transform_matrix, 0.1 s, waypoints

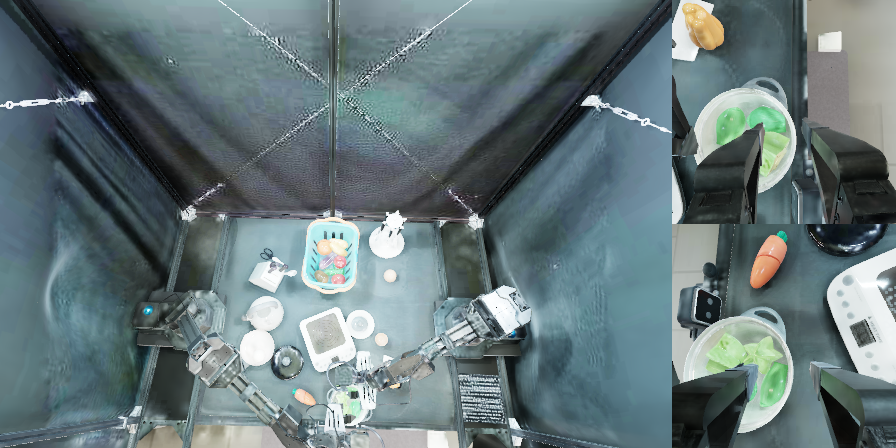R -193 -66 103, -14 50 -86, 99 4 -14, 38. L -298 -81 106, 15 -58 -80, -99 -6 -14, 30. Camera -209 -13 1248, 44 0 -90, 3 -100 1
right matrix: 0.030 0.990 -0.139 -0.193 0.866 0.044 0.497 -0.066 0.498 -0.136 -0.856 0.103; gripper: 0.038
left matrix: -0.034 -0.988 0.152 -0.298 -0.810 -0.062 -0.583 -0.081 0.585 -0.142 -0.799 0.106; gripper: 0.030

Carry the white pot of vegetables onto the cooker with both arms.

right matrix: 0.036 0.989 -0.141 -0.193 0.865 0.040 0.500 -0.066 0.500 -0.140 -0.854 0.088
left matrix: -0.045 -0.987 0.154 -0.298 -0.814 -0.053 -0.579 -0.081 0.580 -0.151 -0.801 0.086; gripper: 0.029
